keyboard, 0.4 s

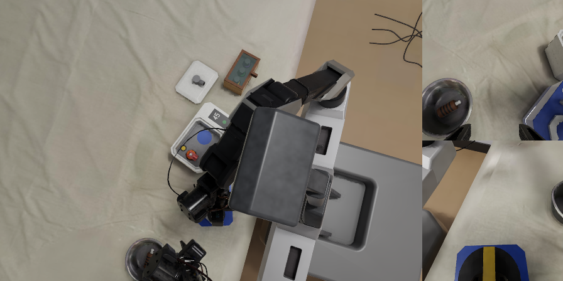R 14 872 -47, 0 90 -43, -100 -1 -2, 8. L -89 827 -138, -28 92 27, 70 0 71, 39. Camera 1062, 0 98 18, 100 0 0

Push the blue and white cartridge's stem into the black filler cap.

R> d2 f25 q1 x8 L> r1 w1 x1
